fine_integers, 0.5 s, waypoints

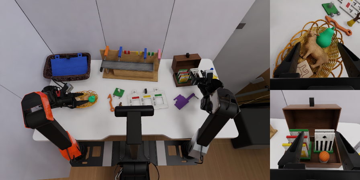R 435 -397 123, 98 12 -14, 12 -99 -2, 63. L 291 306 62, 44 -75 -50, -72 -62 31, 77. Camera -113 -1 855, 50 -1 -87, -1 -100 0
43459,-39720,12312,-22963,-1139,-20018,6269,29125,30595,6209,21423,-7604,10004,7651

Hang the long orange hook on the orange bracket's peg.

43463,-39734,12309,-22961,-1144,-20023,6159,27726,33086,9411,21461,-7656,9989,7660
